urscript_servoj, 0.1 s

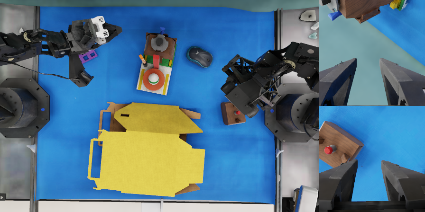R joints -28 -18 42 20 65 -81, 59 -224 141, -25 17 -95, 71 71 -6, 27. L joints 36 -12 48 91 -9 22, 219 125 169, 37 -73 -58, 1 63 -78, 26. Camera 3 -3 722, 2 0 -100, 2 -100 0
servoj([-0.4865, -0.3147, 0.7412, 0.3543, 1.1374, -1.4083]) # right
rq_move(148) # right
servoj([0.6264, -0.2147, 0.8312, 1.5832, -0.1502, 0.3766]) # left
rq_move(152) # left

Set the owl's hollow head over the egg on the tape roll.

servoj([-0.3386, -0.4323, 0.8340, 0.2555, 1.1384, -1.3312]) # right
rq_move(149) # right
servoj([0.5336, -0.2701, 0.9249, 1.5991, 0.0467, 0.3105]) # left
rq_move(127) # left
